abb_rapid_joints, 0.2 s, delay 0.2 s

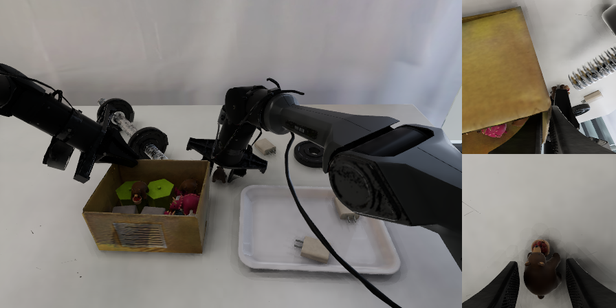R joints 30 149 -128 10 53 37, 505 12 19, 30 23 -93, -14 -95 -28, 39. L joints -1 126 -93 -52 67 -55, 458 183 95, 17 -66 -73, 96 -5 27, 6. Camera -8 -16 457, 80 1 -60, 0 -100 -1
T_ROB_R: MoveAbsJ [29.9,148.8,-127.7,9.9,53.0,36.8], vmax, fine, tool0;
T_ROB_R: g_MoveTo 39.3;
T_ROB_L: MoveAbsJ [-0.6,125.8,-92.7,-51.8,67.3,-55.1], vmax, fine, tool0;
T_ROB_L: g_MoveTo 5.8;

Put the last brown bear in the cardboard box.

T_ROB_R: MoveAbsJ [30.0,148.9,-127.9,9.8,53.0,36.9], vmax, fine, tool0;
T_ROB_R: g_MoveTo 25.9;
T_ROB_L: g_MoveTo 1.1;
